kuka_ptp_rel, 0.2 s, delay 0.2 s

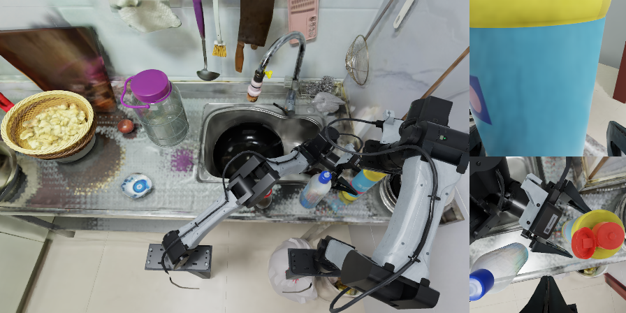R joints -22 70 92 -90 -6 -10, 214 -300 285, 38 -5 -92, -18 -98 -3, 0. L joints -53 158 125 19 77 14, 237 -357 102, -65 -76 -5, -76 65 -1, 84. Camera -99 35 845, 49 3 -87, 4 -100 -1

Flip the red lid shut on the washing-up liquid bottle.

L: PTP_REL {A1 -0.04, A2 0.13, A3 -0.02, A4 0.54, A5 -0.17, A6 -0.53}
L: GRIP(44.3)
